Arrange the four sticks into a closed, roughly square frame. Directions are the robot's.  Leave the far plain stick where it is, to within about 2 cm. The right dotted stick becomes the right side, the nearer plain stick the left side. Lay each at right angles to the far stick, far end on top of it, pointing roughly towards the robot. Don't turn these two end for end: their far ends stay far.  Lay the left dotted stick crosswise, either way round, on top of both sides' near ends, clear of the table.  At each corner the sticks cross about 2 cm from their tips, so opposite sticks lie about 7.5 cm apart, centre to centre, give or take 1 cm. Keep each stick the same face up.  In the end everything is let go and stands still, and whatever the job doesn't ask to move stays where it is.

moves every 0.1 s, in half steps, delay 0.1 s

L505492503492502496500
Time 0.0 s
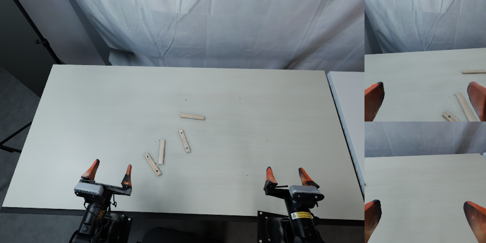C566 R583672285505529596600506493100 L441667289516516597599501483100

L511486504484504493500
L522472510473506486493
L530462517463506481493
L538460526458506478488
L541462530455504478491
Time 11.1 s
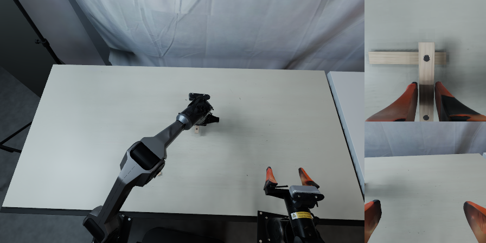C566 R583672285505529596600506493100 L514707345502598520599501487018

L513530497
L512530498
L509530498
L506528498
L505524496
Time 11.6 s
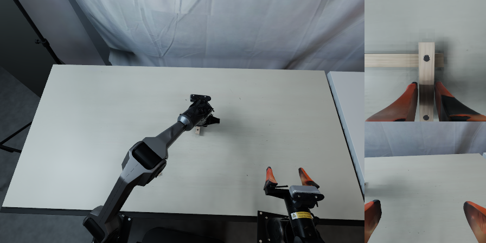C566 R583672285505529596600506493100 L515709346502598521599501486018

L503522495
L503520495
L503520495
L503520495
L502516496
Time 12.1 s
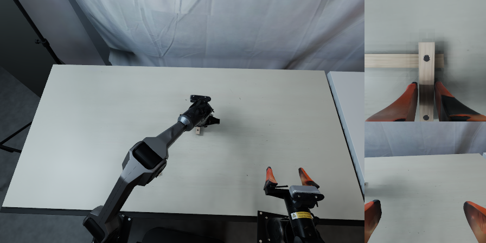C566 R583672285505529596600506493100 L516710345502598520599501486018

L502512496
L502504499
L500500500
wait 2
L500500500501502502519
L500500500500502500519
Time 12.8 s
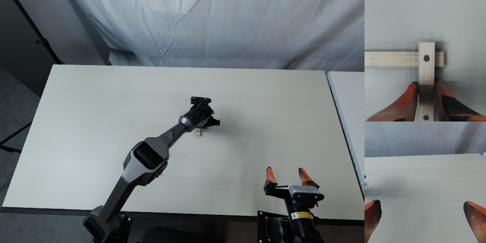C566 R583672285505529596600506493100 L516712345502598520599501487019

L498500501500502500515
hold
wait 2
L500482500
L500466500
L481450484498498501500
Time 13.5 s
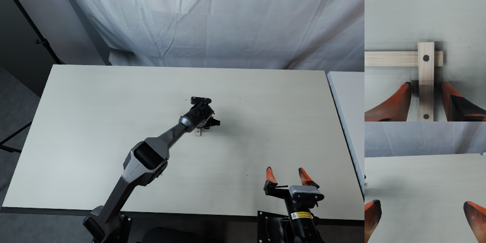C566 R583672285505529596600506493100 L516712345502598520599501486034

L464436470
L446444454497494500500
L433458449496494501500
L434472453496492498500
L434478453497492497500
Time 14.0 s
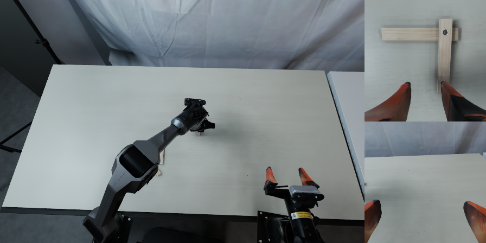C566 R583672285505529596600506493100 L507704337499598517599503487034

L434480453499492496500
L439482455499494496500
L439486452497494497500
L437486451497492497500
L439488452497494497500
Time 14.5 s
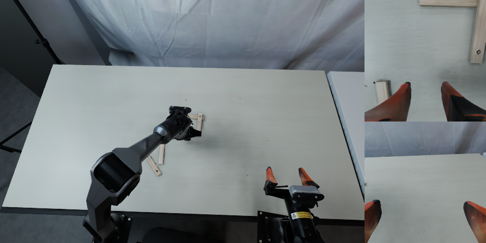C566 R583672285505529596600506493100 L493702326498599515599503490034

L441490455497494497500
L448490460497494497500
L455492465499494496500
L463492471
L471492478
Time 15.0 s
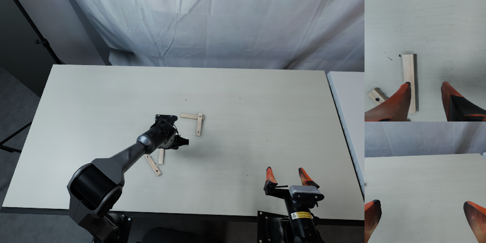C566 R583672285505529596600506493100 L482701317498599512600503494034

L477492482500496497500
L483492486
L485494489
L487494490
L487494490
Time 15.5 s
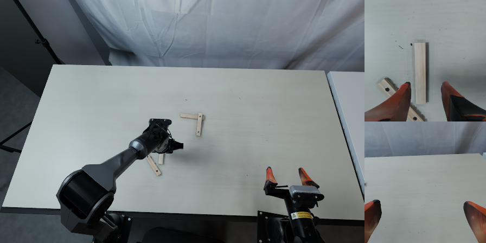C566 R583672285505529596600506493100 L477701313498599512600503494034

L487494490499498498500
L489494491
L493494495
L497494497
L499494498
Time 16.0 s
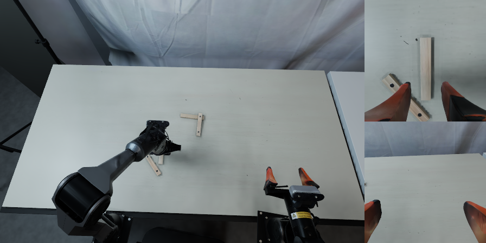C566 R583672285505529596600506493100 L475701311498599512600503494034

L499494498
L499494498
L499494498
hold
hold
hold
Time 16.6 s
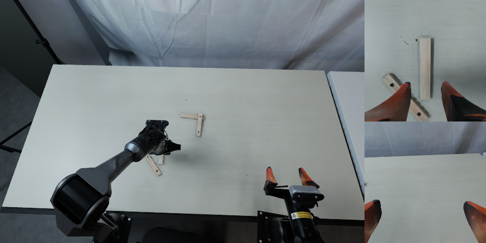C566 R583672285505529596600506493100 L475700311499599512600501495034

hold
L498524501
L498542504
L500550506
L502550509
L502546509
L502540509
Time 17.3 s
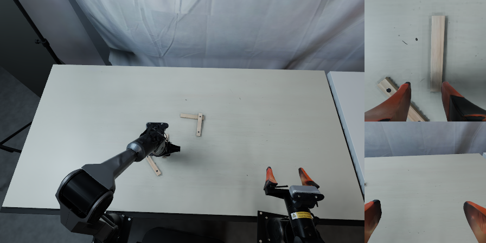C566 R583672285505529596600506493100 L475706311499599511600502495034

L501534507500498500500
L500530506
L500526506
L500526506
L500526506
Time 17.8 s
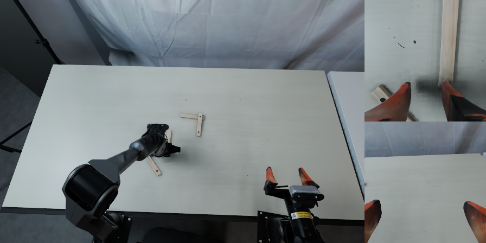C566 R583672285505529596600506493100 L475711312499599511600501495034

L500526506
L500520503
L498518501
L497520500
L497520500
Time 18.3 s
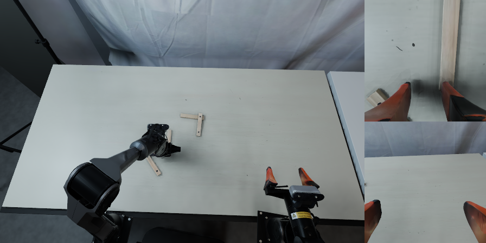C566 R583672285505529596600506493100 L475712313500599512600501496034

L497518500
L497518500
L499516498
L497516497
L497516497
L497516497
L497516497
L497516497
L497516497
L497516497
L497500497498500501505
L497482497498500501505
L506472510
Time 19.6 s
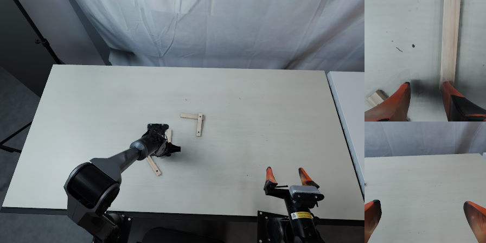C566 R583672285505529596600506493100 L475712313500599513600500496036

L516460526
L527466545
L531482549
L527494545
L521496534
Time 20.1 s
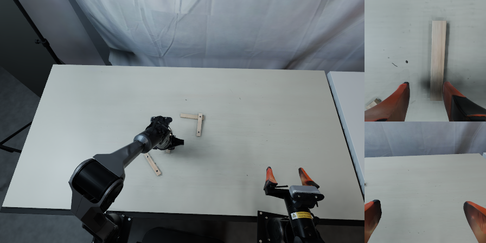C566 R583672285505529596600506493100 L479708320500599512600501496037

L515502524
L509508516
L508512512
L508510512
L509504514
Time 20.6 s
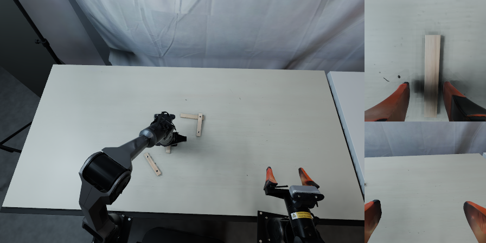C566 R583672285505529596600506493100 L481712323498599511600502496037

L510504515
L509504514
L509504514
L508500512
L506500510
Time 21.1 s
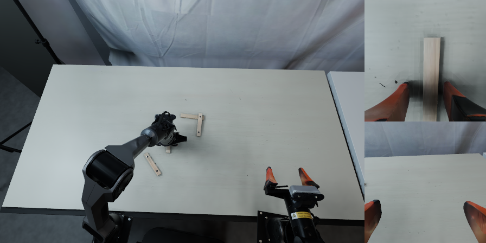C566 R583672285505529596600506493100 L481714324498599511600502496037

L506500508
L506500508
L506500508
L506500508
L504500505
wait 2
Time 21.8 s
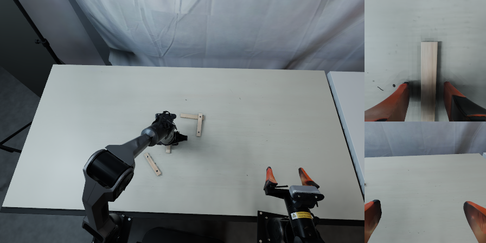C566 R583672285505529596600506493100 L482714325499599512600501496037

hold
L500500500500500500463
L500500500500500500463
L499500498498500501477
L497500497498500501484
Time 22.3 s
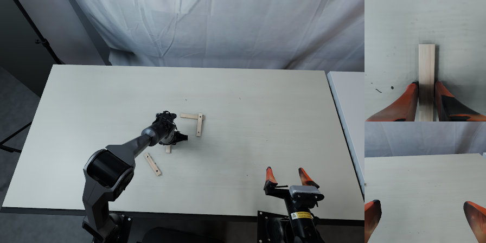C566 R583672285505529596600506493100 L482714325500599512600501496018

L497500497498500501484
L497500497498500501484
L497484497
L497466497
L510448512503504500490
L525432529506506498490
L544434552510506497490
L554446561513508497490
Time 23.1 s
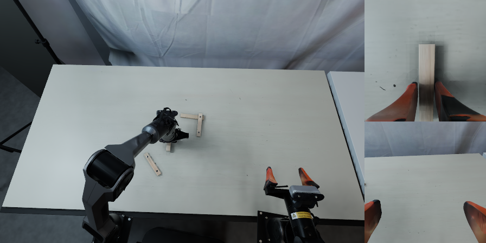C566 R583672285505529596600506493100 L484709328499599512600502495017

L551466554509506498490
L547482547506508500490
L540486542507508502490
L535488538507508502490
L531488534507506502490
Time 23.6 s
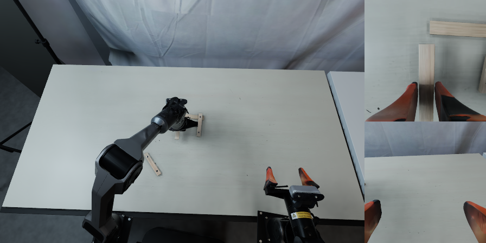C566 R583672285505529596600506493100 L493705338501599516600500492017

L526486528506506500490
L522486523506506500490
L518486519506506500490
L517486517506504500490
L516486516506504500490
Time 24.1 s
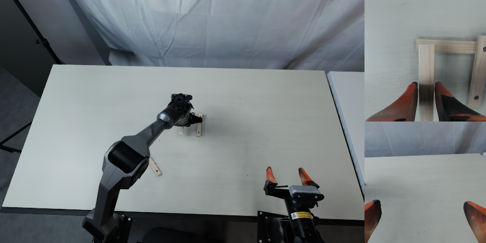C566 R583672285505529596600506493100 L497705343502598517599500490017

L516486516506504500490
L516486516506504500490
L512486511506504500490
L508486506504504502490
L505486503
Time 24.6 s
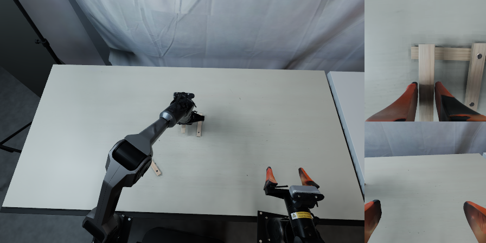C566 R583672285505529596600506493100 L499706346501598518599500489017

L505484503
L505484503
L505484503
L504486502
L503490503
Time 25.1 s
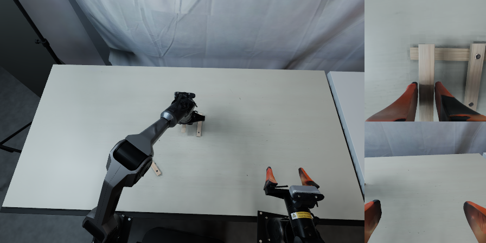C566 R583672285505529596600506493100 L500705346501598518599501488017

L501490502
L501492502
L501492502
L500494500
L500496500
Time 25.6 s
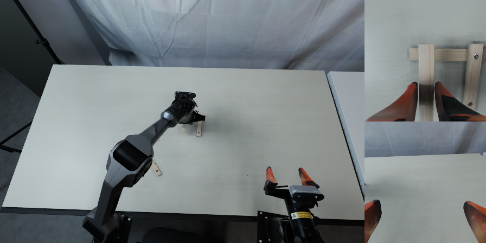C566 R583672285505529596600506493100 L500704346501598519599502488017

hold
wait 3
L497514503
L493524504
L491530505
L491532505500502500490
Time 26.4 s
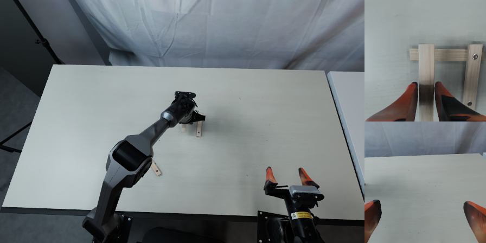C566 R583672285505529596600506493100 L500705346501598520599501487017

L492532506
L490532506
L491534505
L493536504
L493534504
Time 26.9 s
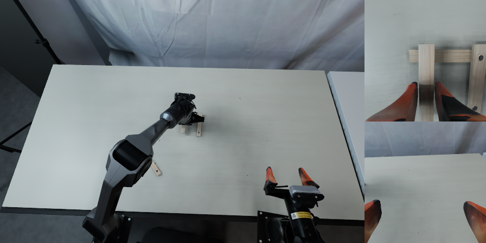C566 R583672285505529596600506493100 L499707346502598520599501486017

L494528502
L494524502
L494520502
L494518502
L493518504
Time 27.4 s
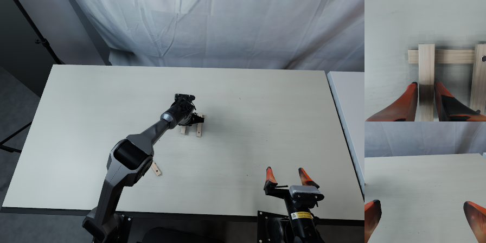C566 R583672285505529596600506493100 L499709346502598520599501486017

L494518502
L494516502
L496510501
L498504501
hold
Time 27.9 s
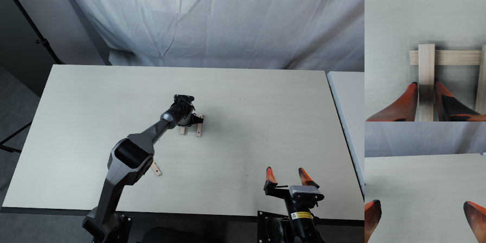C566 R583672285505529596600506493100 L499711347501598519599501486017

hold
hold
L500500500500500500519
L500500500500500500519
L500500500500500500515
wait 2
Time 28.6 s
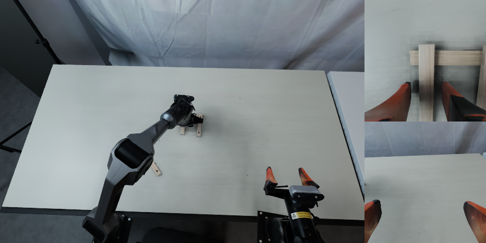C566 R583672285505529596600506493100 L499712347501598519599501487034

hold
L500482500
L500466500
L485450476502488499500
L470438452503476500500
L458446431503468500500
L457462424503464500500
L459474420504466499500
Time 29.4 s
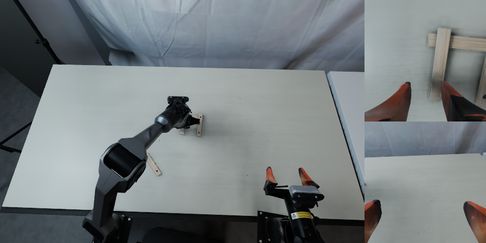C566 R583672285505529596600506493100 L493704340498598520600503499034

L475480445503476497500
L475482448506476498500
L471484441506474498500
L462484427506468498500
L473486447503476497500
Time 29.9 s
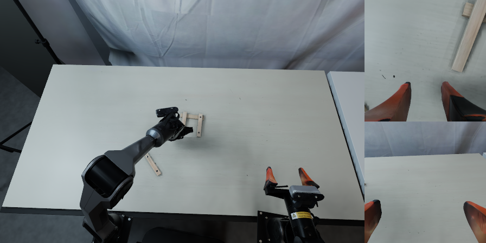C566 R583672285505529596600506493100 L485702326493598521598504518034

L473488447504476499500
L471488441504474499500
L462490427504468499500
L472490445504476499500
L472492448504476499500
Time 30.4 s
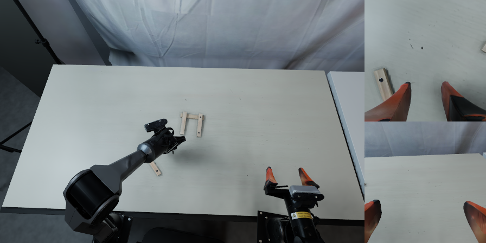C566 R583672285505529596600506493100 L477701314488597521593504536034

L472492448504476499500
L470494446503476497500
L474494451503478497500
L479494460503482497500
L483494467503486500500
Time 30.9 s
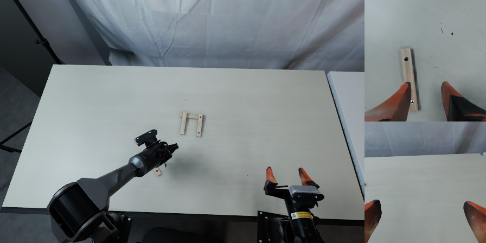C566 R583672285505529596600506493100 L471700304485597520587503550034

L487494472503490500500
L489496478503492500500
L490496479502492499500
L492496481502492499500
L492494481502492499500
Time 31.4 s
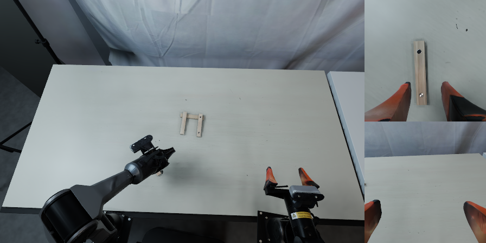C566 R583672285505529596600506493100 L469700299484597521583502555034

L492496481502492499500
L493496485
L495496491
L498496494
L498496494
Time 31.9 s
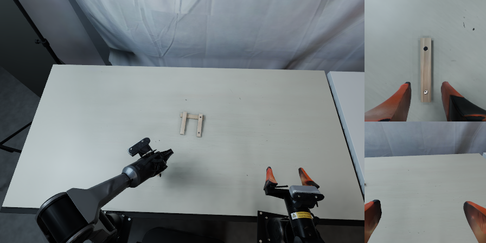C566 R583672285505529596600506493100 L468700297484597520581501558034

L498496494
L499496496
L499496496
L497498497
L497498497
hold
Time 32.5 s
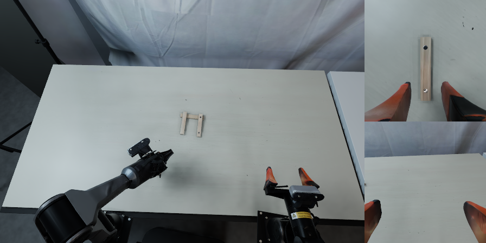C566 R583672285505529596600506493100 L468699297485597521581500558034

hold
hold
hold
hold
L498522507
L496540511
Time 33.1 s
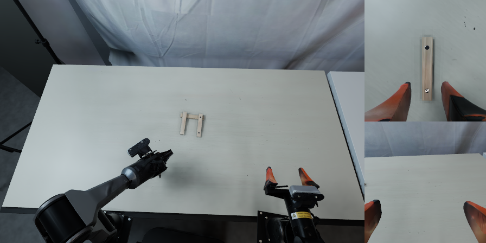C566 R583672285505529596600506493100 L467699296484596521581501558034

L496550514
L497550515
L496544514500498500500
L498538513
L496532508
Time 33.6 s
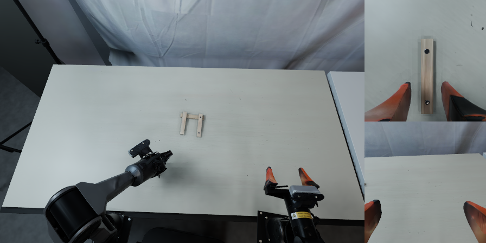C566 R583672285505529596600506493100 L467707298483596521581501558034

L496528508
L498524507
L498524507
L498526507
L497524505
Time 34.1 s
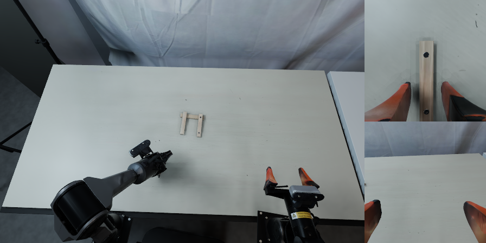C566 R583672285505529596600506493100 L466711299483596521581501558034

L498518504
L498514501
L498510501
L498510501
L498510501
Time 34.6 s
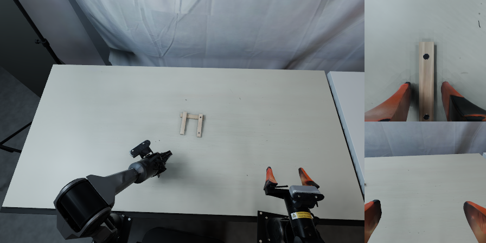C566 R583672285505529596600506493100 L466712299483596521581501558034

L498510501
L498508501
L498504501
hold
hold
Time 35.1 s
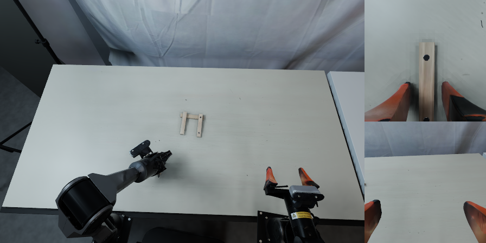C566 R583672285505529596600506493100 L466713300483596521581501559034

hold
L500500500500500500466
L500500500500500500466
L500500500500500500480
L500500500500500500483
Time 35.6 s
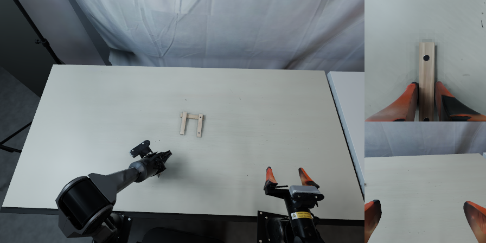C566 R583672285505529596600506493100 L466713300483596521581501559018

L500500500500500500483
L500500500500500500483
L500484500
L500466500
L501456502500512500490
L507452505502524499490
L511452507500536497490
L512450508500544497490
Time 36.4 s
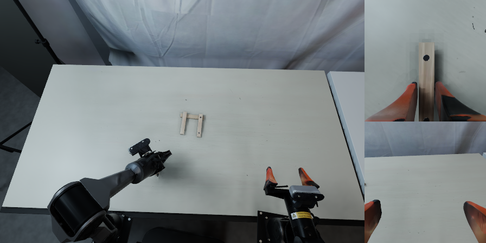C566 R583672285505529596600506493100 L465709300484596522586502552018

L515448511499548498490
L519448513500550497490
L523452518500550497490
L525456521500550497490
L530464527500550497490
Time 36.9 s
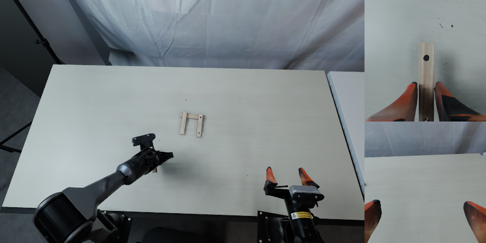C566 R583672285505529596600506493100 L467701303492597525598502521018

L534472528500552497490
L537480532500552497490
L538488533500552497490
L540492535500552497490
L541494536502552496490
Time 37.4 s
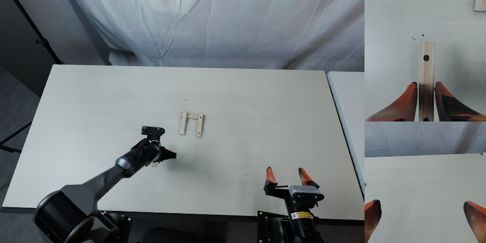C566 R583672285505529596600506493100 L472698308501597524599503485018

L542494538500552494490
L545494538502552493490
L545492538502552493490
L544492539503552495490
L544492539503550495490
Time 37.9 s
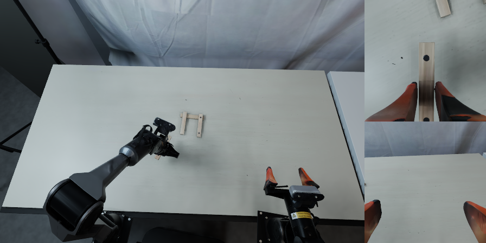C566 R583672285505529596600506493100 L479699314510597521587502451018

L542492538502550496490
L541494533500552497490
L540494532499552496490
L539494530499552496490
L539494530499552496490
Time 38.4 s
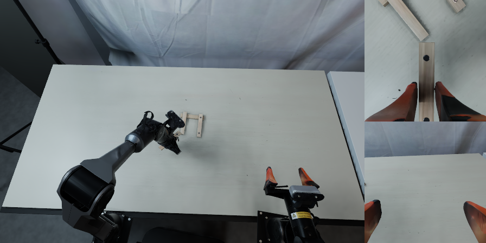C566 R583672285505529596600506493100 L485699322518597516565501424018

L539494530499552496490
L539494530499552496490
L540492529499552496490
L540492529499552496490
L539492527499552496490
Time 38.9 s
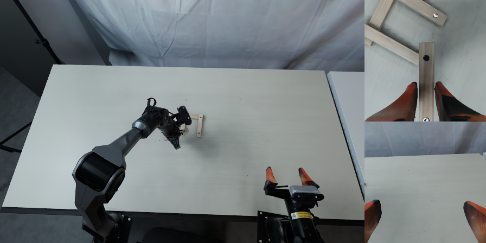C566 R583672285505529596600506493100 L492700329523597508534500406018

L536492524499548496490
L529492515499536496490
L526490512499530496490
L523490512499526496490
L523490512499524496490
